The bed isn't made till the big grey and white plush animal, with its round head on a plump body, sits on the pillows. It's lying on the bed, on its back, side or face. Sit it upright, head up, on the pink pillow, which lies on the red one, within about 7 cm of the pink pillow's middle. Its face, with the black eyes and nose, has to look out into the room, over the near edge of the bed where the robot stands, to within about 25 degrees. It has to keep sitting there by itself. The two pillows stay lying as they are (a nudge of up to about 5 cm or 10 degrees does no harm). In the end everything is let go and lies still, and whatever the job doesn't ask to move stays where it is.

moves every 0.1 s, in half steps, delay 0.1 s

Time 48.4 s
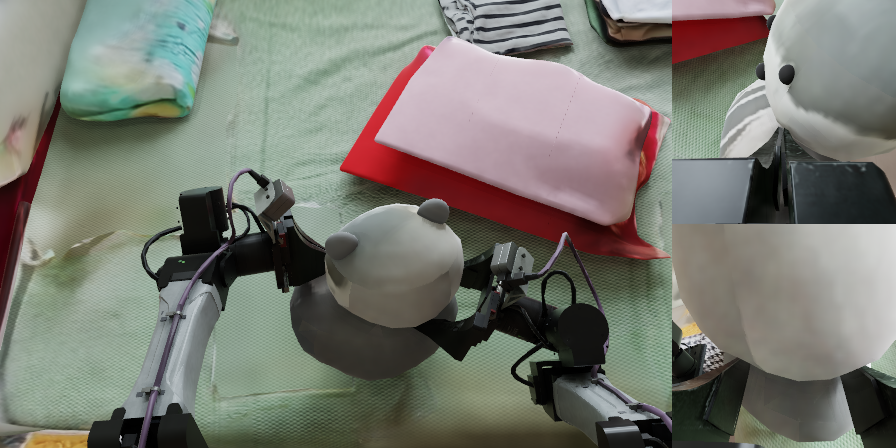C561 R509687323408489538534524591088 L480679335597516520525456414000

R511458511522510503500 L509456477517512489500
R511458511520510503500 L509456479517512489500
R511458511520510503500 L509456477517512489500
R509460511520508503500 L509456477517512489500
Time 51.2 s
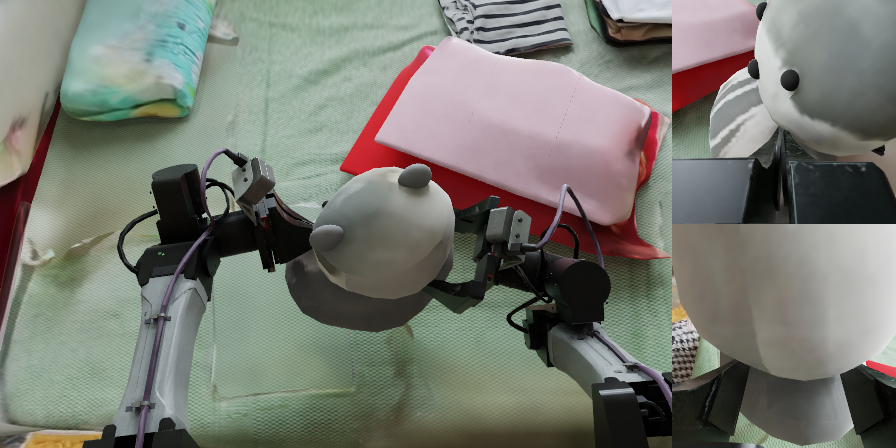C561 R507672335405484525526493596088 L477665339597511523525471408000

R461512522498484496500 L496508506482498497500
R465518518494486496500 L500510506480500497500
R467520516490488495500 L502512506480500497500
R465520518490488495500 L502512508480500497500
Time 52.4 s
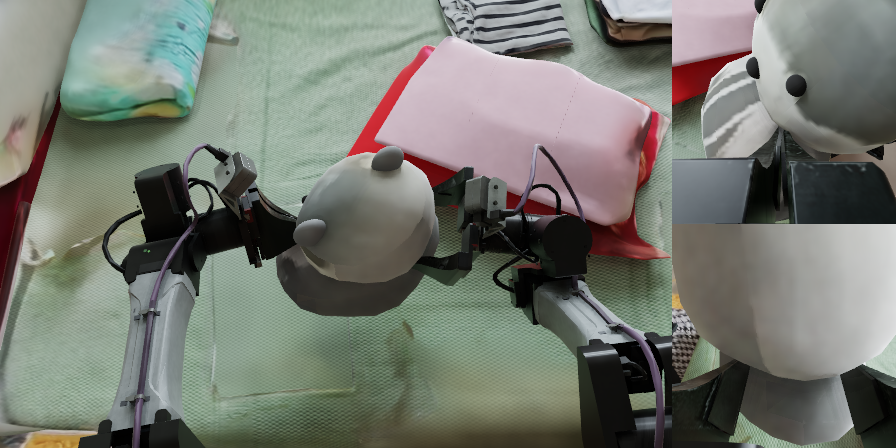C561 R503670342402488513514488598088 L471666342595512528531467411000

R472526504486494499500 L510508503486502497500
R472526504486494499500 L510508503486502497500
R472526504486494499500 L510508503486502497500
R472526504486494499500 L510510503486502499500
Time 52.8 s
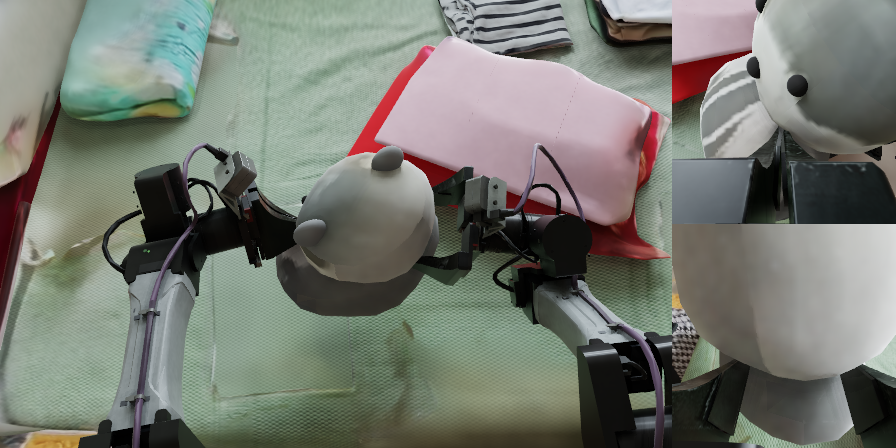C561 R502670342401488512514488598088 L471666342595511528531465411000

R474546506484496499500 L514528505486504499500
R477566509482496499500 L517544509486504499500
R479584511480496499500 L517562511488504499500
R481594509480496499500 L521574511488506499500
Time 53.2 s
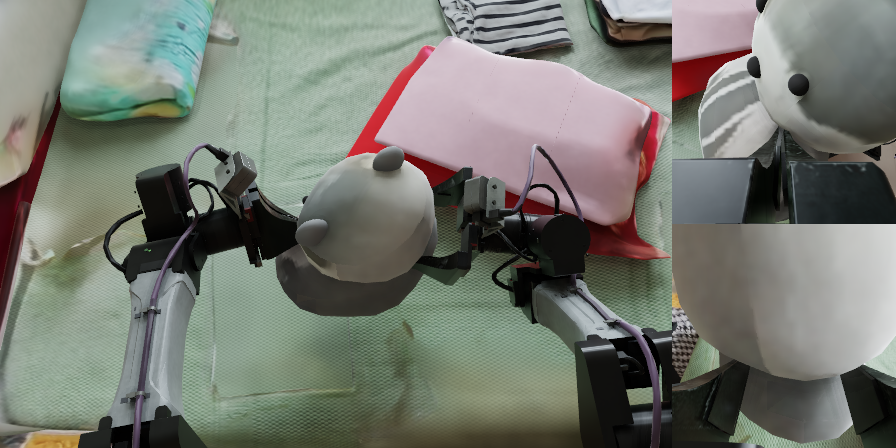C561 R502673343401489512514489598088 L471667342595512528531465412000

R484594505480496499500 L523576511486506499500
R486590503480498501500 L527574510486508499500
R494580504476500501500 L533558514488510501500
R502570508470502502500 L541544519490512501500
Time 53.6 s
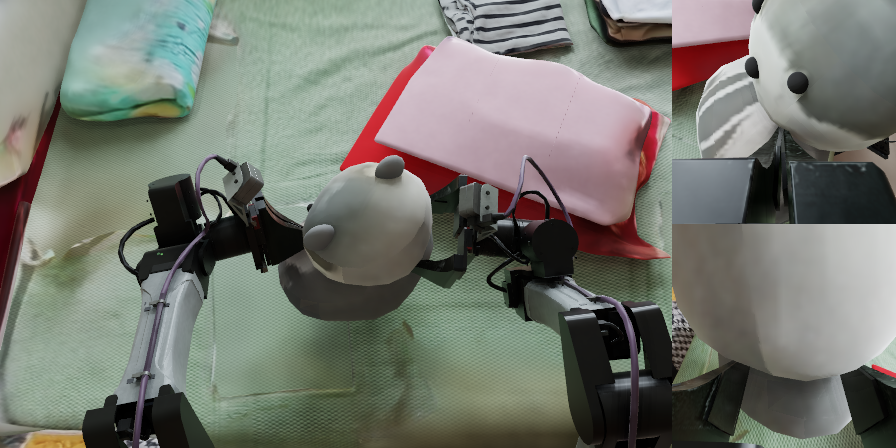C561 R502683345401489512513492599088 L471676344595512528531463413000

R507560510468502502500 L546532523492512502500
R509556513466504502500 L546522527494512502500
R509536511466504502500 L540512524494510504500
R510518507466504504500 L533504518494506504500
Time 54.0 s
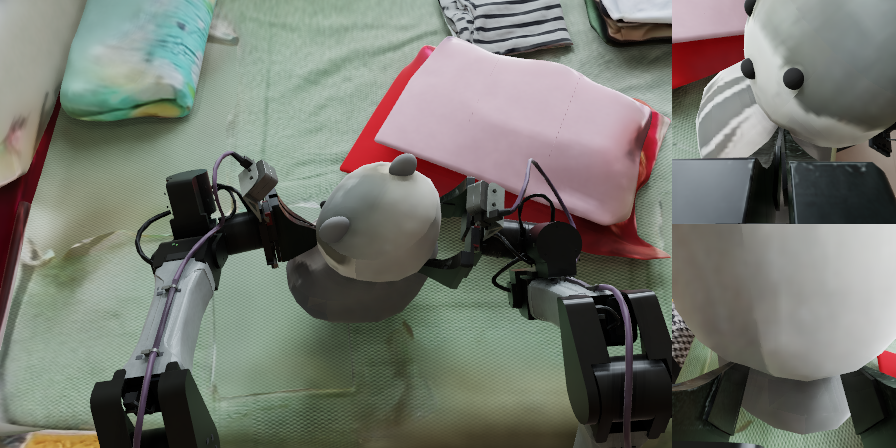C561 R506688348402490516516500599088 L475680347596513524527462412000

R512504507464504504500 L527498514494504506500
R514494507464504506500 L523496513494502506500
R528492496468506504500 L500496500494494506500
R537490488474508504500 L481504491494488506500
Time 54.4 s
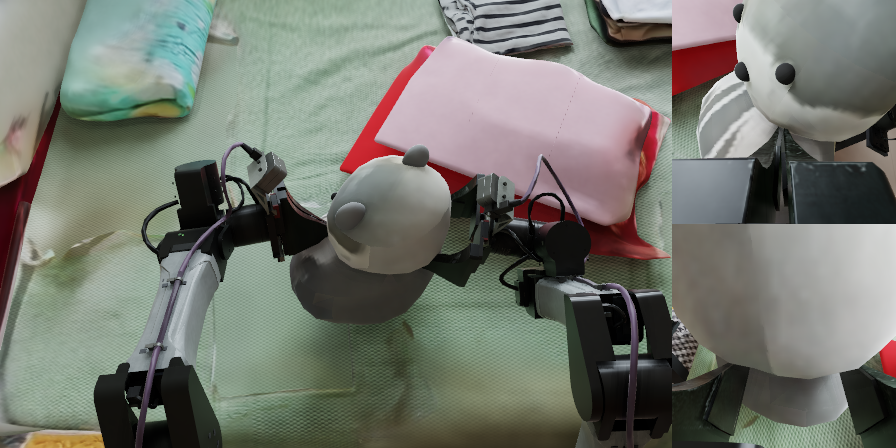C561 R509688349402490519518507598088 L478678347597513521525462411000

R539490480478508501500 L467504484494482506500
R527500476478506501500 L467504488496482506500
R522512475478502499500 L466508496496480506500
R520522473474500500500 L462520508495478508500
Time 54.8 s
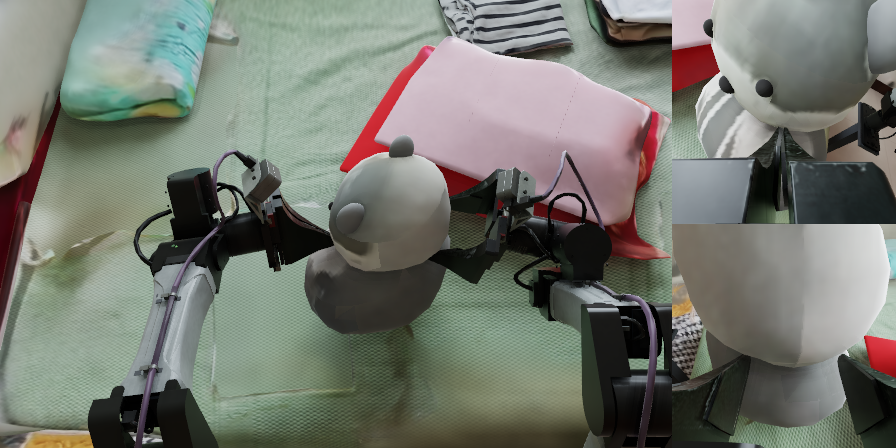C561 R514682348404488525524508597088 L477674342597511521523462411000

R522534473472500500500 L457532515493474510500
R522536473472500498500 L457532521495474512500
R518536471472498498500 L459530521495474514500
R514534471474496498500 L461530520495474514500
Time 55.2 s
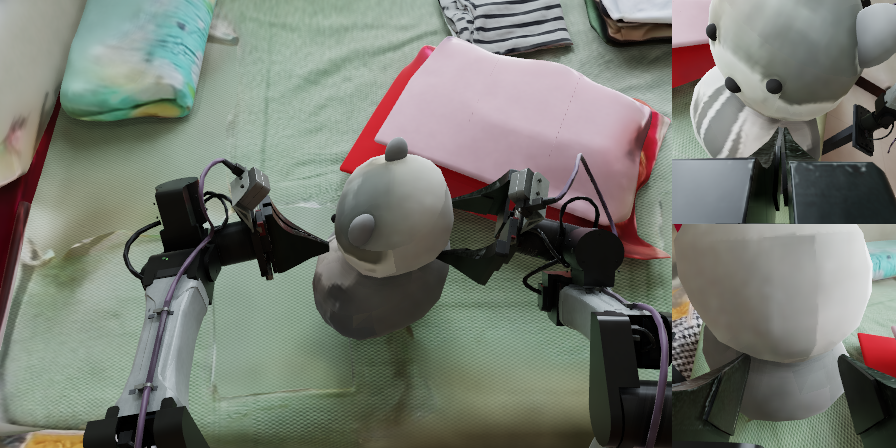C561 R518681347405488528528508596088 L475673339597509523525460412000

R514538471472496498500 L459532519493474514500
R514544471472494498500 L459536519491474513500
R510544473472494498500 L463538522491476513500
R504542474472492498500 L469540524491478515500
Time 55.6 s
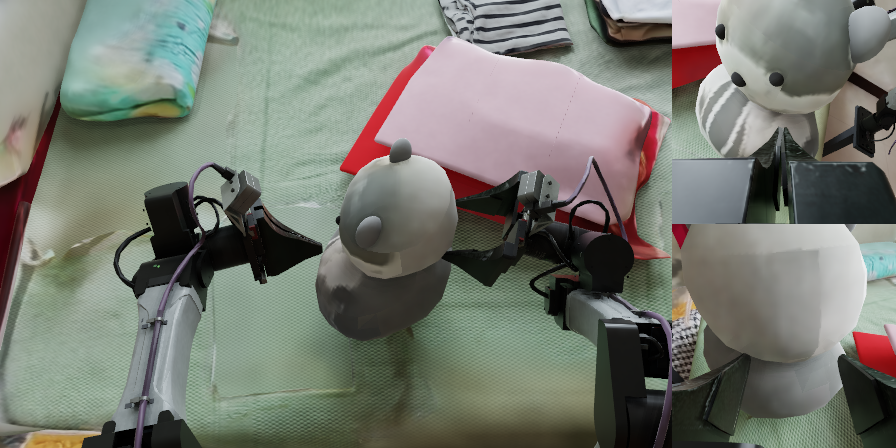C561 R521680347406488531530508595088 L472672338596509526527461412000

R498540472474490498500 L474540528493480514500
R498540472474490498500 L474538528493480514500
R498542472472490498500 L474538530495480514500
R498542472472490498500 L474538530495480514500
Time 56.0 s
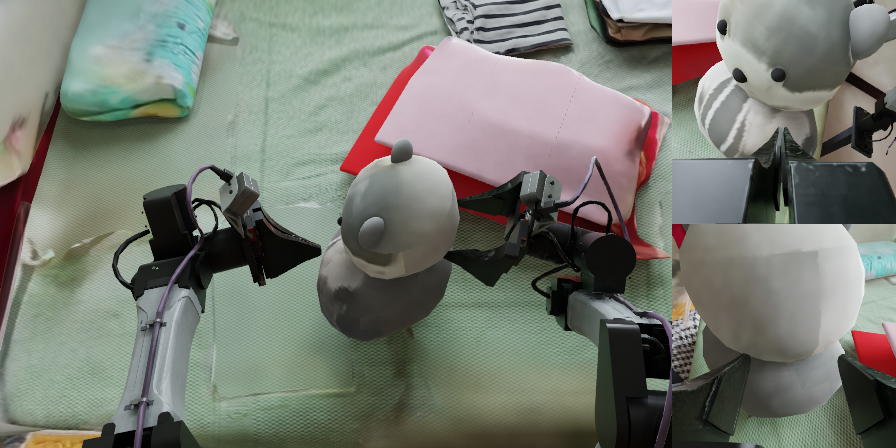C561 R521680347406488532531509595088 L472672337596509526528460413000

R499538476474490498500 L476536528495480514500
R497532482480490497500 L480536527495482514500
R497522488486494499500 L486530525495486512500
R498514494490496499500 L489524521497488510500
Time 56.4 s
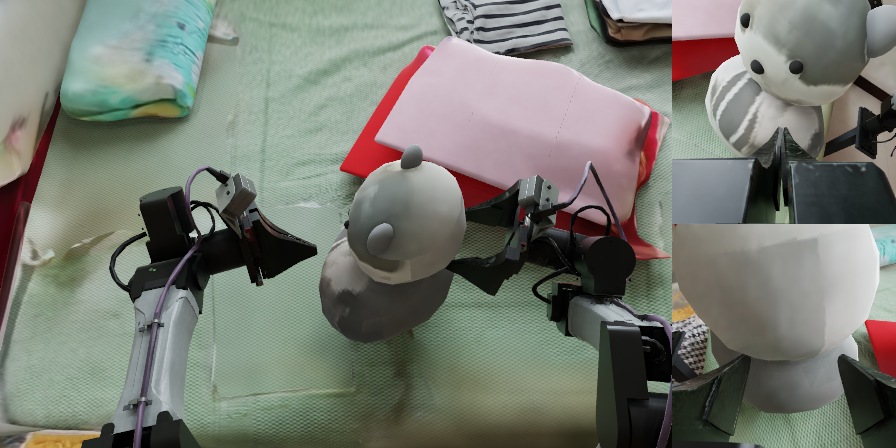C561 R521684344405491529528516595088 L470674339595511530532460414000

R500508498 L491520517497490508500
L493514512496494506500
L497510508
R500496504 L498504504
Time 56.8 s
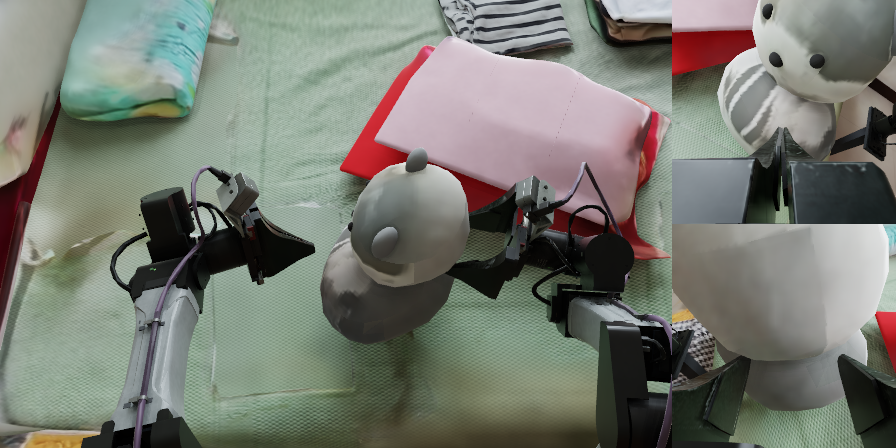C561 R521686343404493528526521594088 L469676340593516534537461416000

R500496504 L500494500
R500496504 L500490500
R500496504 L500490500
R500496504 L500490500
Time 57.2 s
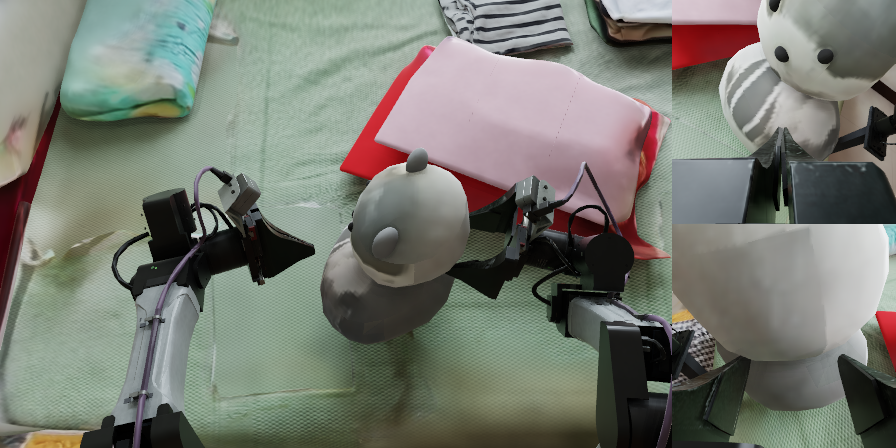C561 R521686343404493528526521594088 L469678341592517534538459417000

R500496504 L500488500
R500496502 L502488502
R500496502 L502490502
R500496502 L502494500
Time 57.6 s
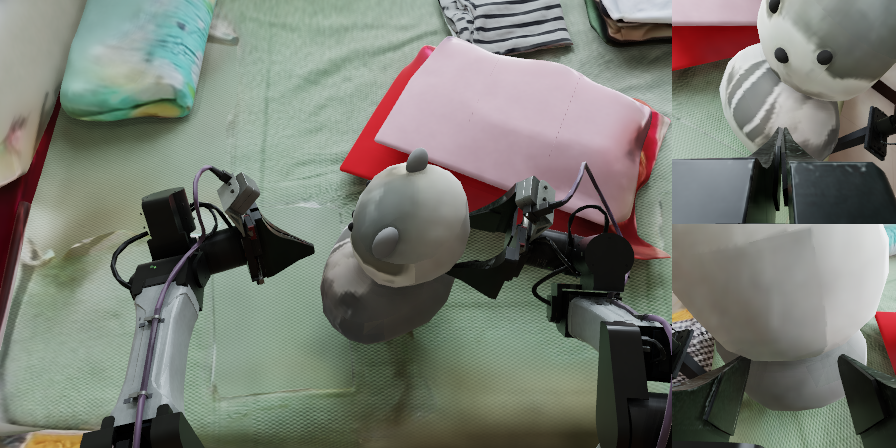C561 R521686343404493528526521594088 L468678341592517534538460417000

R500496502 L502496500
R500496502 L502496500
R500496502 L502496500
R506498498494506502500 L500496504498500498500
R512502493486510505500 L498498508496500496500
R521508485474518508500 L497502516492500497500
R529516478463524510500 L495508522486500495500
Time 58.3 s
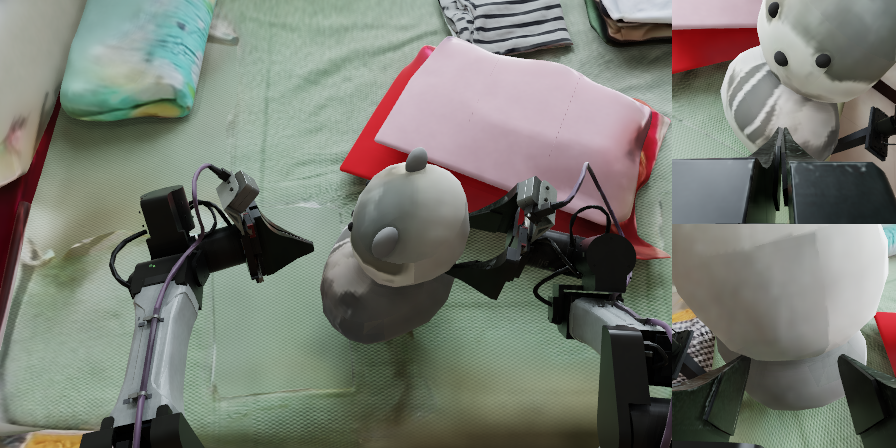C561 R521685342405493530528522594088 L468677342592517534538460417000

R533524476455528513500 L494514526480500495500
R533528476451530513500 L493516524474498494500
R533532476449532513500 L493518524472498494500
R532538472447532513500 L493520524470498494500
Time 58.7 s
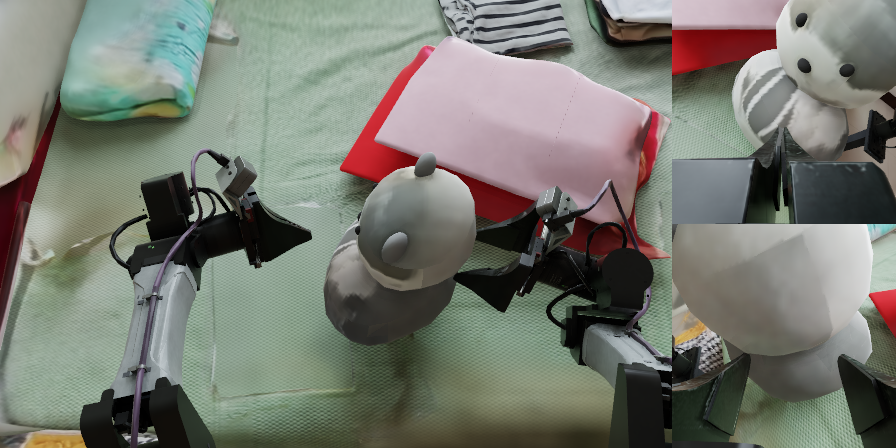C561 R526685338410494543538537585088 L467677347593518533538456419000

R530544468447534513500 L492524527468498494500
R530550466447534513500 L492528529466498494500
R528550464447534511500 L492532531462498494500
R528550462447534511500 L492536533460498494500
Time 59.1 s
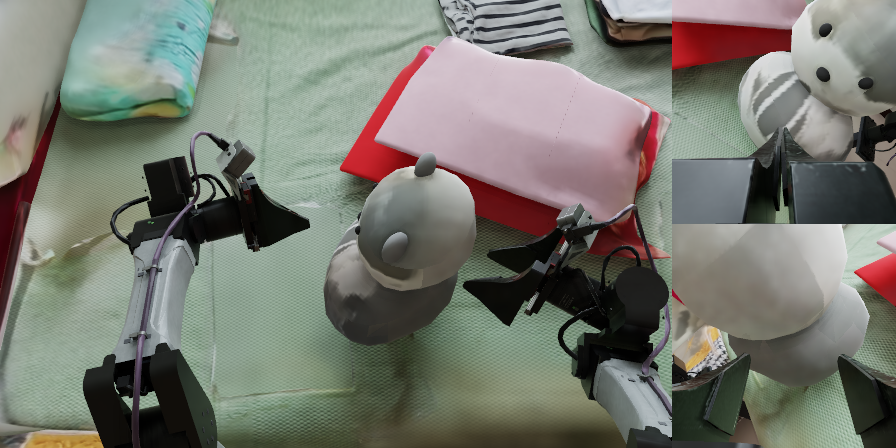C561 R531687333419500559550554568088 L466679353593519532537447424000

R520554463447532511500 L494542534456498495500
R516560461445532511500 L496548536452498495500
R502568464441530512500 L502560538448498495500
R492572464439528512500 L508568538444500497500
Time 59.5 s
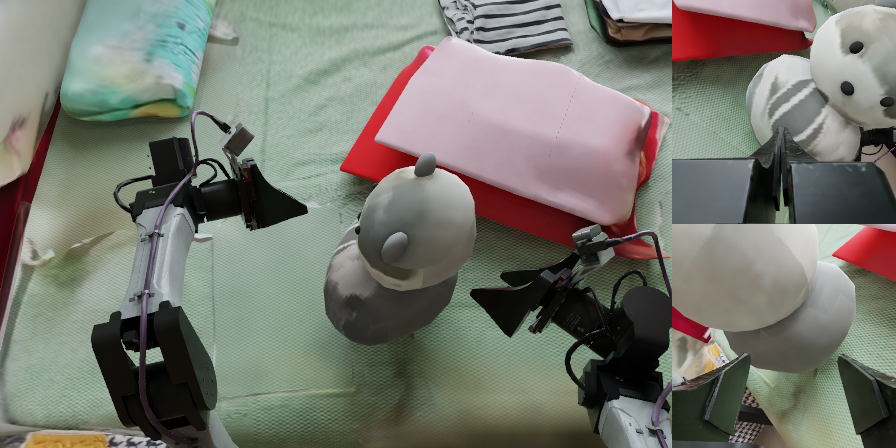C561 R534689328429508570557565550088 L465682361593521529536437431000

R474578470438524510500 L520578531440502498500
R460580470440518510500 L529578522442506500500
R464574476446514509500 L533570508446506501500
R473564478456514507500 L530560498454506503500
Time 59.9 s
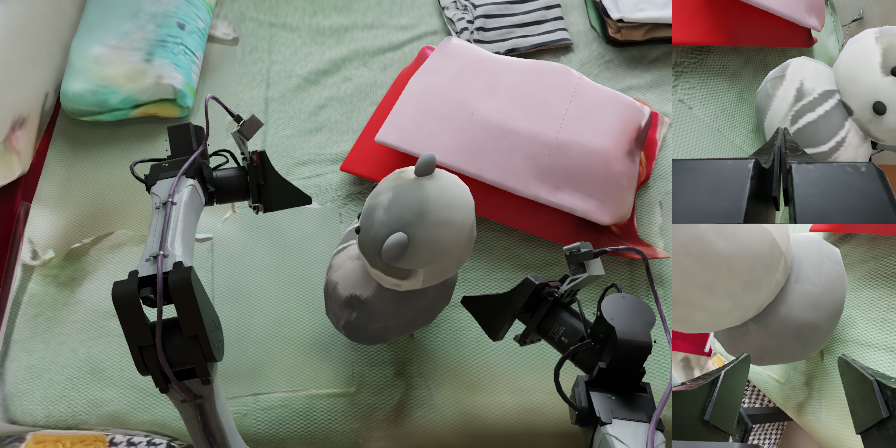C561 R531696324439525576561575524088 L466692371594525523534423446000

R479552481464512506500 L528552492460504502500
R479540481472510506500 L523548491464504502500
R481534483476508505500 L523546491466504502500
R481530483480504505500 L521544491470504502500
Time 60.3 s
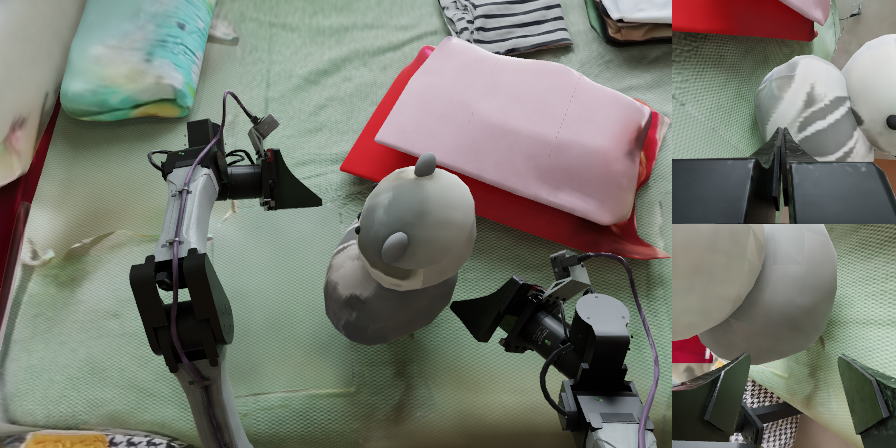C561 R529702322444535575562578510088 L469698372594528518533418454000

R481530485482502505500 L519542489470504504500
R481528485484502505500 L517540489472502504500
R481526485484502505500 L517540489474502504500
R481526483484500505500 L517540487472502502500
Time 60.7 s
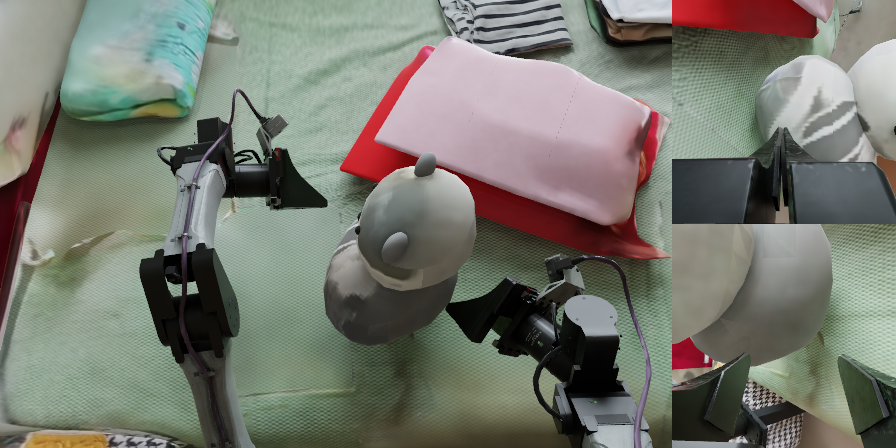C561 R527704321447539575563578504088 L471700373594529515533415458000

R485522485486500505500 L515538489476502501500
R487518487490498505500 L511534487478502501500
R487514489492498506500 L509528485480502501500
R485512489492496506500 L509524487480502503500
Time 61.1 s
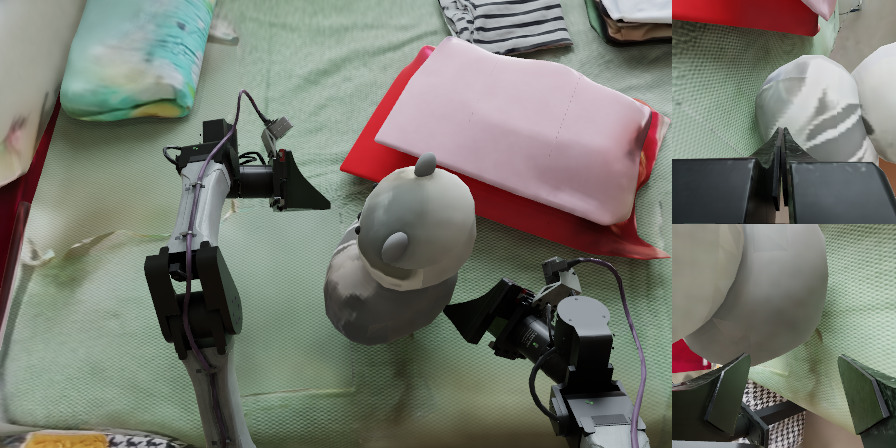C561 R527705321449542575563577500088 L472702373595530513533414461000

R485512489494496506500 L509524487482502503500
R485512487494494506500 L509528485482502501500
R487510489494496506500 L507526486484502501500
R492504495 L505518490488500501500
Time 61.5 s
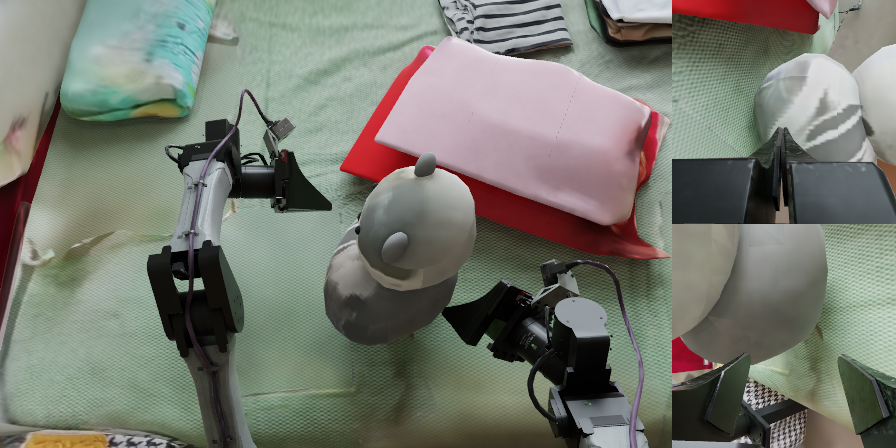C561 R526706320449543574563578498088 L472704373594531511533413464000

R494500498 L502510494494500500500
R496498500 L500502496
R496500500 L500502496
R496498500 L500502496
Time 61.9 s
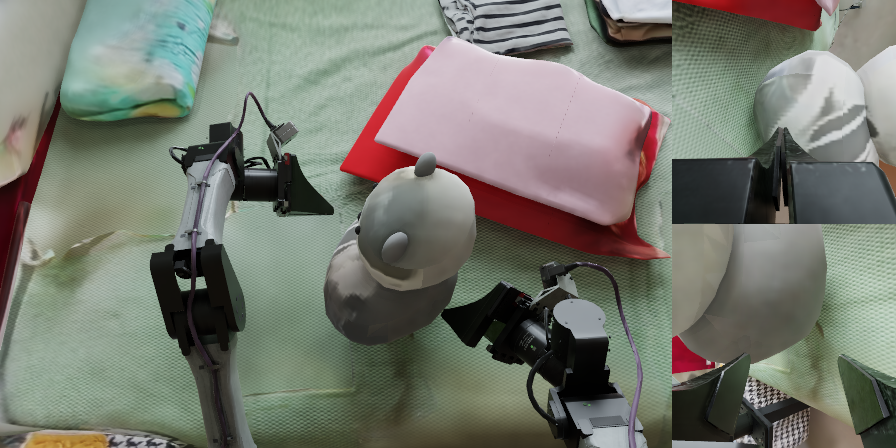C561 R526707319448544573562579497088 L473705372594532510533412466000

hold
R498498502
R498496502
L500496500
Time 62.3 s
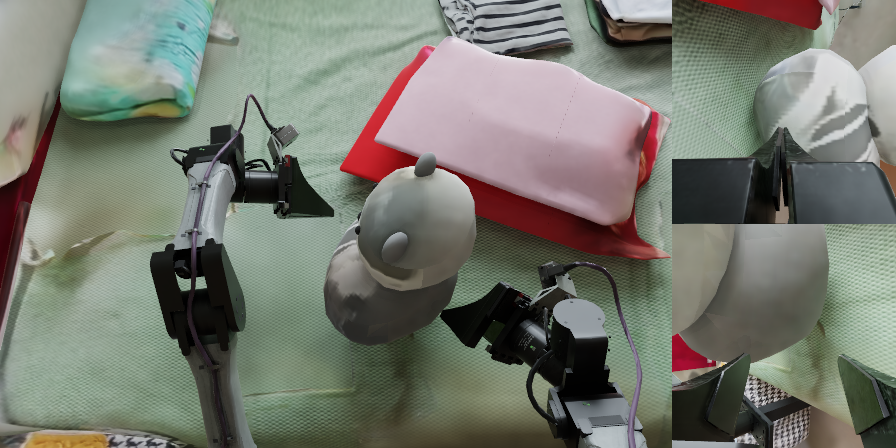C561 R525707319447543573561579497088 L473706372594532510533411468000

L500496502
L500494502
L500494502
L500494502
L500494502
L500494502
L500494502
L500494502
L500494502
L500494502
R487502509500490502460 L515496487498502500500
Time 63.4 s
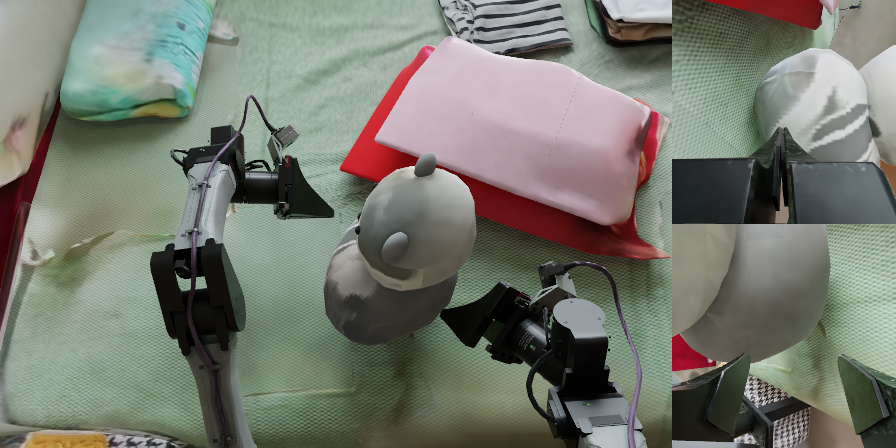C561 R525707319447543573561579498088 L473706371594532510533411468000

R475506518502480504460 L528496472494504500500
R467504524502476504460 L538494466494504502500
R466490526508474505460 L540484469498506502500
R470466530516478505460 L529478480
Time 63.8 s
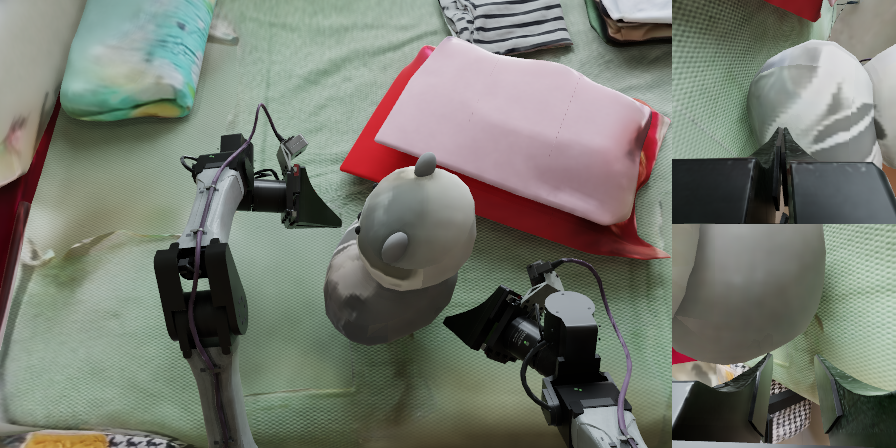C561 R523712320441547566560580496031 L477709367595532506532409473000

R476464530518482505480 L517482489504502504500
R481470521514486503500 L508488494
R485476517512488501500 L504492498
R491478515510492499500 L500492500
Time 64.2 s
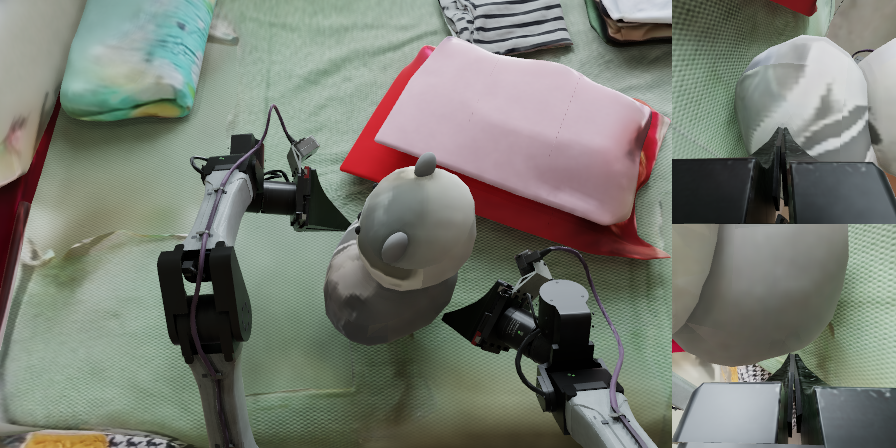C561 R519711322435543563557582503000 L480707364595532504532409473000

R493478514510494499500 L500492500
R493466522516496499500 L511486489498502500500
R492454531522496501500 L521480479492504497500
R492446533526496502500 L528476470486506493500
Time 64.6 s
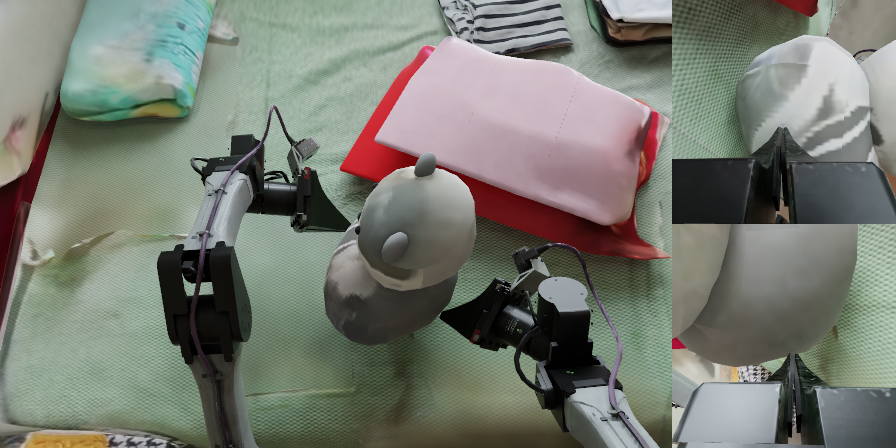C561 R519709323434541563557582507000 L480707364595532504532409473000

R492446533526498502500 L536470464481508491500
R494464540522486503500 L510472461479496489500
R493468557526474502500 L485472459475486488500
R492470569528464502500 L471472452475480488500
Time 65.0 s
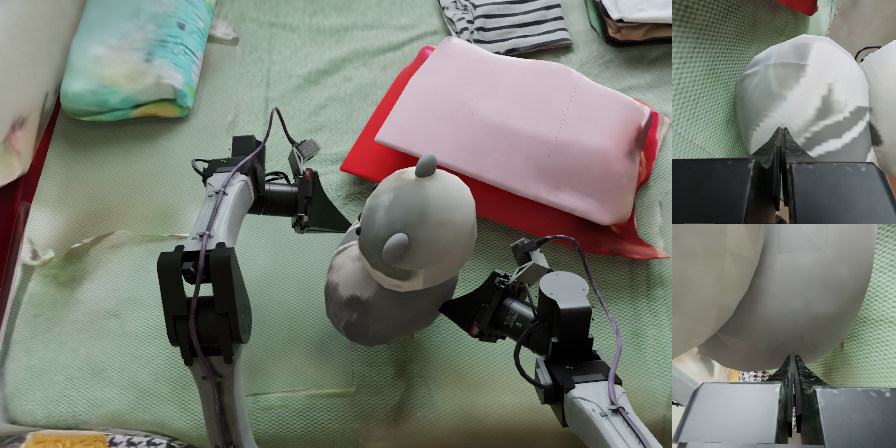C561 R518707325433537564556582512000 L481707364595532504532409473000

R490472571530462500500 L471472452475478486500
R488474567528462498500 L481474449479480483500
R484478561526460498500 L487474447483480481500
R479480555520456501500 L495476444485480481500
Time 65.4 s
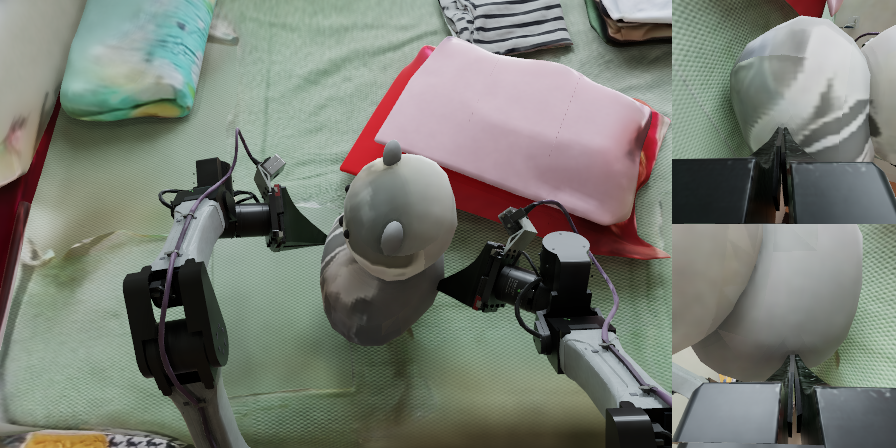C561 R517706336421532552551582528000 L469707358592533520536408485000

R471484542514452503500 L499476444487482483500
R462486530508448505500 L505476444489480485500
R455490519502444508500 L507478445491478487500
R450492509499444510500 L513478449493474490500
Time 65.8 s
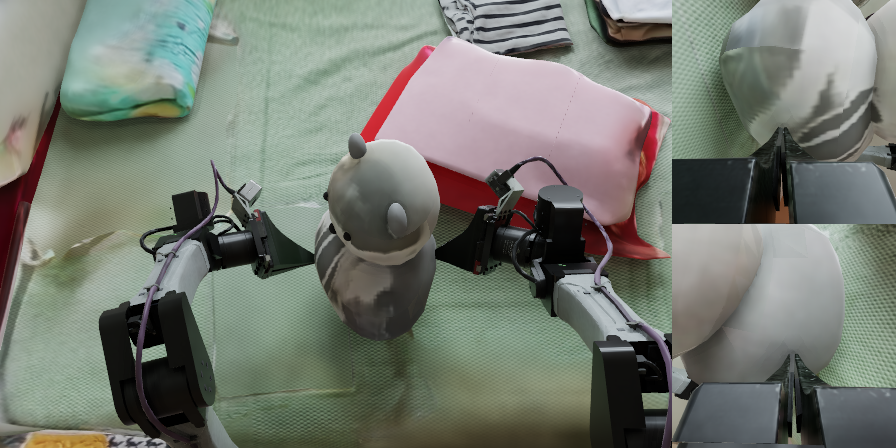C561 R516704350414529542547576544000 L464708349589533533536407496000

R446494499495444512500 L513478459496472494500
R441498490491448513500 L510480475498468500500
R439500486489452513500 L507482486498464504500
R441502486487456513500 L512484495500460504500
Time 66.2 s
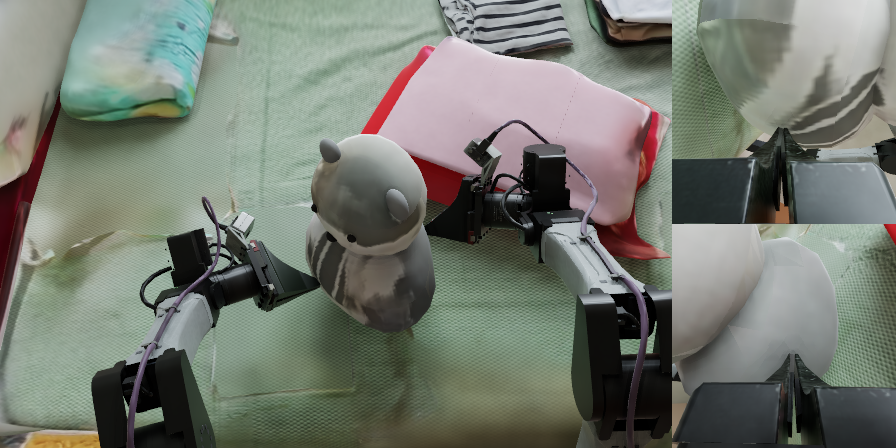C561 R512703360407526526537572558000 L465707338583534544534406507000

R443502487485458513500 L516484499500458502500
R441504492485460513500 L525480508504458500500
R439504492485464511500 L527476516504456498500
R436508496483466509500 L530472530506454496500
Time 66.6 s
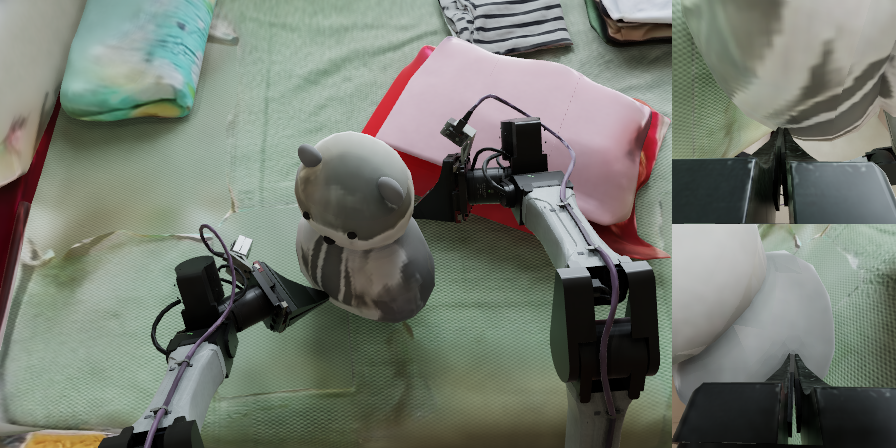C561 R506701367404523514526569568000 L469706332574537556533407517000

R430508500480468507500 L535468540510452493500
R443512484476474507500 L519470545512462495500
R463516460470480506500 L499472546514470497500
R492524460474490500500 L484488535506474500500
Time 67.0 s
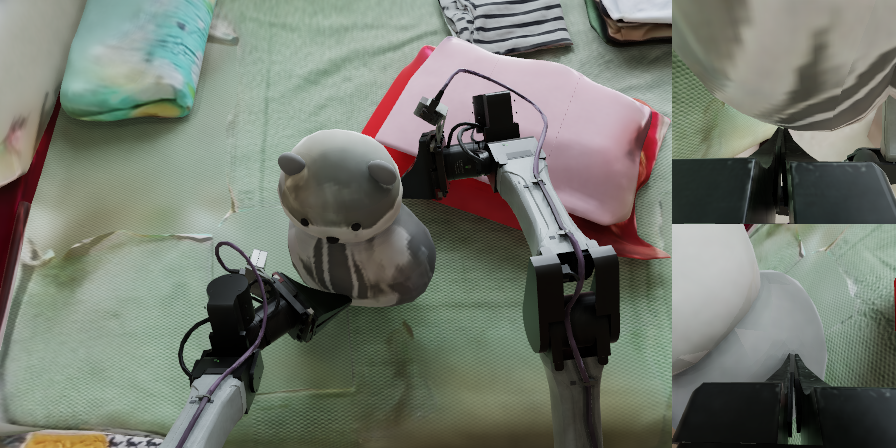C561 R498700376403522506519563575000 L477706330568537563529407523000

R505528478482496497500 L483504523500476502500
R514532495488502493500 L483516511494476504500
R523536511493506490500 L484526499490478505500
R528534524491508491500 L481522487492482504500
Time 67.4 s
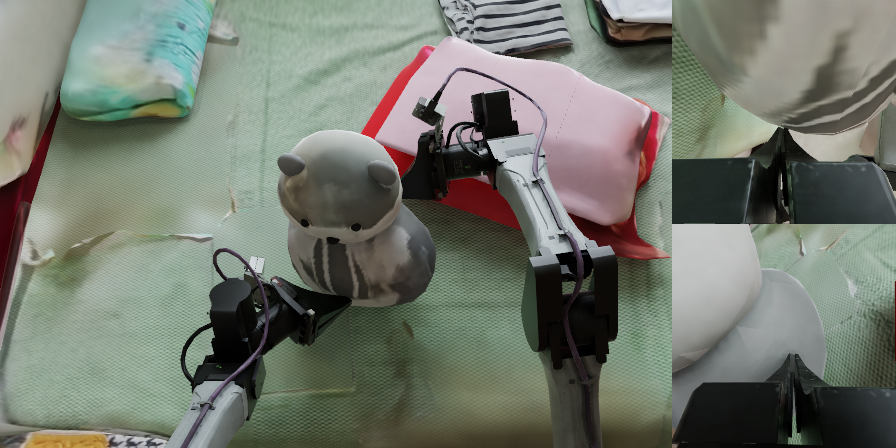C561 R498700375403523505518560578000 L476707330564539567525408530000

R530534530488508493500 L481516479496486504500
R530532528484508493500 L481508479500488504500
R531534514480508493500 L483506491500490504500
R533534508478508493500 L484508495500490504500
